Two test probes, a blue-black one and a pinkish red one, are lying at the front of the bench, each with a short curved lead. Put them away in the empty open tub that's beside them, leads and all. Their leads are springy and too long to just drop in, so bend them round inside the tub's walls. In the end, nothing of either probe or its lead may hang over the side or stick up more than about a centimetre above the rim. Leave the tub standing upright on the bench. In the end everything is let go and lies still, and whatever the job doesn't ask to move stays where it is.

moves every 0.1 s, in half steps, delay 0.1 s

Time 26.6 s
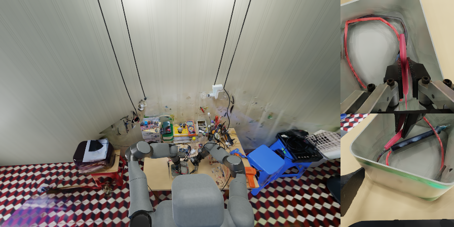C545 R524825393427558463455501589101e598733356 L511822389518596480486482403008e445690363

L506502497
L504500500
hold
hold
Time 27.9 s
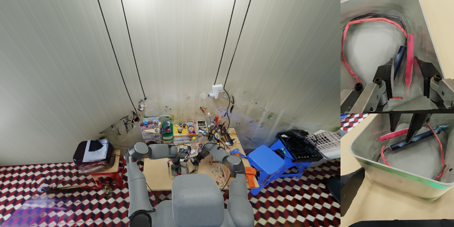C545 R525825393428558463455501589101e598733356 L511822389518596480485483403026e442691362

R509492507 L493460509
R511488511 L489442511
R516470514 L488422515500500500519e470460485
R518456514 L486410518500500500519e468454484
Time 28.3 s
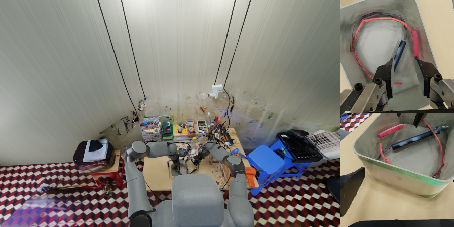C545 R526824394428558462455501589101e599732356 L508814391518596480485482403028e440686361

R518436514 L488406519502500498539
R513426511 L484404520502500500529
R509438509 L487426514500500500519
R505456506 L493446511500500500505
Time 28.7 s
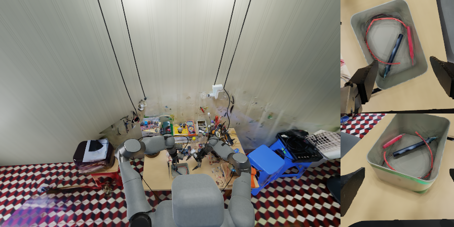C545 R531811397428558463455501589101e605725356 L505794395518596480485483403069e434676357

R500480500 L496474502
R500492502 L500490502
hold
hold
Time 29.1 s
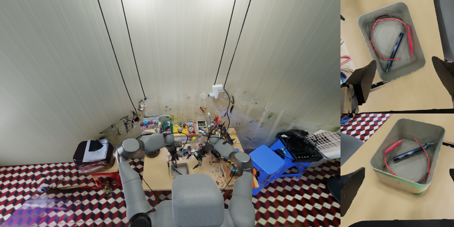C545 R531808397428558463455501589101e607723356 L504792396518596480485483403070e434674356

hold
hold
hold
hold
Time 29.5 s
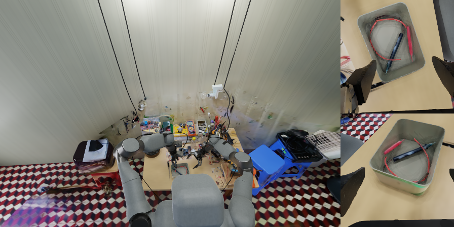C545 R531808397428558463455501589101e607723356 L504791395518596480485483403070e434674356

hold
hold
hold
hold
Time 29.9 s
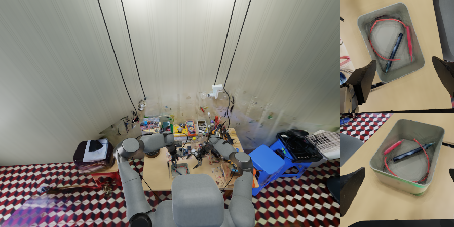C545 R531808397428558463455501589101e607723356 L504791395518596480485482403070e434674356

hold
hold
hold
hold
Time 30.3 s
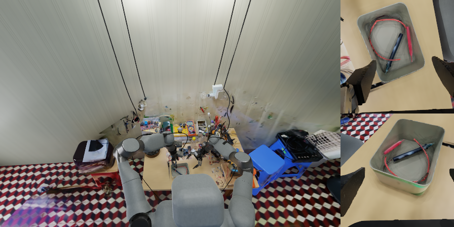C545 R531808397428558463455501589101e607723356 L504791395518596480485482403070e434674356

done
